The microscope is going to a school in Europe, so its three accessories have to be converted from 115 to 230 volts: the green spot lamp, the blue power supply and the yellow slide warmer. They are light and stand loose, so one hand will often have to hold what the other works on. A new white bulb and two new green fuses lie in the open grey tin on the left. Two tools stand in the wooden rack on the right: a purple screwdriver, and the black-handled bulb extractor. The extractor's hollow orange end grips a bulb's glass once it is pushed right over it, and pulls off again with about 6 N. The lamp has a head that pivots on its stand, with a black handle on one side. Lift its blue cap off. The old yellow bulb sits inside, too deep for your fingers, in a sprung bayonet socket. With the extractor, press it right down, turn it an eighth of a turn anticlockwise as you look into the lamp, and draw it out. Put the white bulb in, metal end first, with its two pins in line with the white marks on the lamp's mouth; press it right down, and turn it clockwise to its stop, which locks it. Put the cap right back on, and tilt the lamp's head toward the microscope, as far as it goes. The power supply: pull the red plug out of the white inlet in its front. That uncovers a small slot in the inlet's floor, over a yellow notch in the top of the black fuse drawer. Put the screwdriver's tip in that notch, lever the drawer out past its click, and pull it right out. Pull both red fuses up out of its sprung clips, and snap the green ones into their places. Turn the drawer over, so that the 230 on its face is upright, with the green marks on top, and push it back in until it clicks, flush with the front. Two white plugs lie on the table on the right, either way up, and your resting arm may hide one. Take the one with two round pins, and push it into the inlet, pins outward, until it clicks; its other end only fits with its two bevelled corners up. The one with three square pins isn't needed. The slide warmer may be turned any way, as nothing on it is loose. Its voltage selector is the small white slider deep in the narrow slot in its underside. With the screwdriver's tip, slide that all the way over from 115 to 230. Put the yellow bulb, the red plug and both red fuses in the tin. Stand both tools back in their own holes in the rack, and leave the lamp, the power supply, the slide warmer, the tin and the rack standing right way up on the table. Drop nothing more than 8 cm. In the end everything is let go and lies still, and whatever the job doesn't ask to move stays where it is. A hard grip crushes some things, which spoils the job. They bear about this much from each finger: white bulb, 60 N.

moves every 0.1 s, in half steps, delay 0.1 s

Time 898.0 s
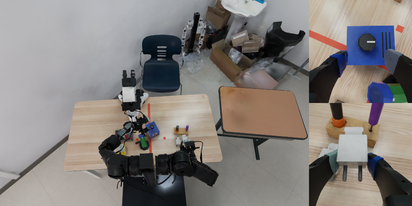C560 R552828360490542590598487517036e573761284 L486814381564569532542504409051e422766321

R464480494517486487490 L489450441511518480507
R462478496517486487490 L487450441513518479507
R466476499517488489490 L485458441511518480500e452466464
R466478497517486489490 L484458443511516482500e455460466
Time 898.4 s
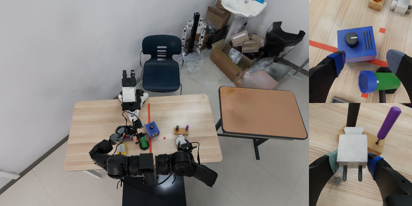C560 R546825359485533593594474524036e572762283 L482805370576557530532507406058e412761312

R466478497519486487490 L483456441513518483500
R468478497517488487490e489508485 L487454441511518480500
R470478497517488487490e487508483 L485458441509516480500
R472478497517488489490 L487454439511518478500
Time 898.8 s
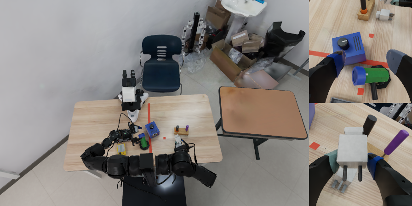C560 R539821358478524594587462530036e571763282 L478796360585545526523513404058e404753305

R474476497519488489490 L484456443511516480500
R470476495519486485490 L484456443511516480500
R464478494519484483490 L483454441511516480500
R472482497515488489490e483510481 L486466453507512484500
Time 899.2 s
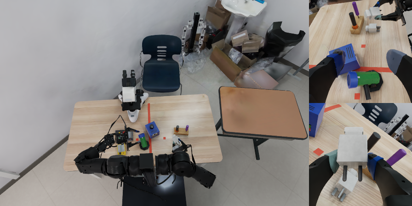C560 R533817357470515594579449533036e570764281 L473787349593531520514520403058e401748299

R470478499519488487490e479512475 L523486475502508490500
R470472497523488483490 L556500490502508492500
R464470494525484479490 L546498492500506492500e507516522
R460470494525482479490 L518496493e501496514
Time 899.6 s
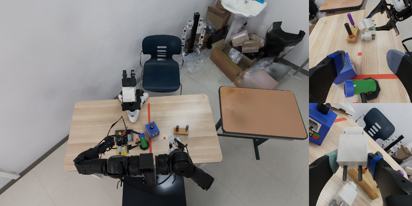C560 R526813356461506592568434533036e567766279 L479786346595526516511522403058e400747299

R456468494525480479490e485508485 L502496496
R456466494525480479490e481508479 L504492498
R462466496525484481490 L504494496
R462466496525482481490 L504494496
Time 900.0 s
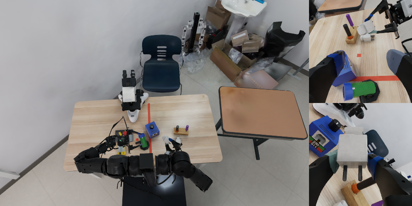C560 R516807354447499585551419531036e565767277 L479786347595527517511522403058e400747300

R458466496525482481490 L504496496
R456466496525480481490e481510487
R456466494525480481490e477512481
R466464501527486481490
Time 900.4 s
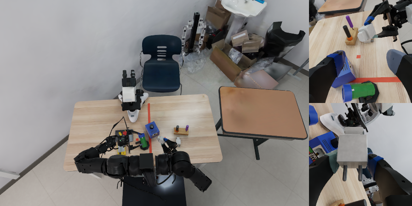C560 R507802352434494575534409523036e564768277 L479785346595526516511521403058e400747300

R464464498527484481490
R460464498527482481490
R456462496527480481490e484510495
R458464496527480481490e482510495
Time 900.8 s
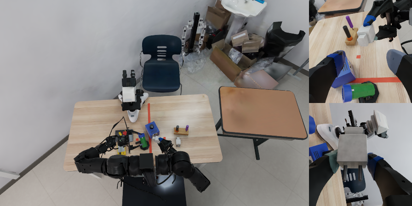C560 R499797351423493563516402509036e562769277 L479785346595526516511521403058e400747300

R460462496527482483490
R456466492525480481490
R458464492525482483490
R464468494521484487490
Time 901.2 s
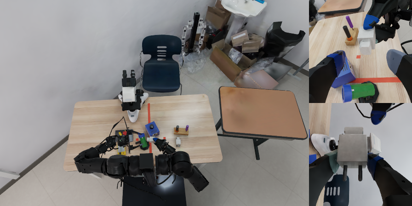C560 R491792349414495552502400494036e561771278 L479785346595526516511521403058e400747300

R470474495517486489490
R484482497510492494490
R488484495508494496490
R486486495508492494490
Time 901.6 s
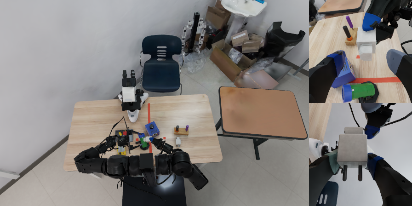C560 R487790349411497546496401486036e561772280 L479785346595526516511521403058e400747300

R484482495510492494490
R486484497510494494490
R486484495508494494490
R486484497508492496490
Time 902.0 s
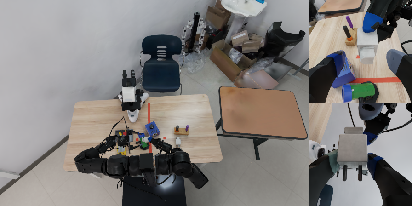C560 R484788348409499542492402481036e561772281 L479785346595526516511521403058e400747300

R488486497508494498490e513496519
R494490498506496498490e513494515
R496494496
R498492498
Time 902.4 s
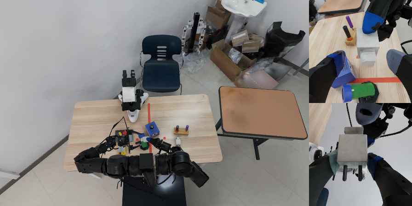C560 R482787348408499540491403478036e562772283 L479785346595526516511521403058e400747300

R500494498
R500494498
R500494498
R498494498
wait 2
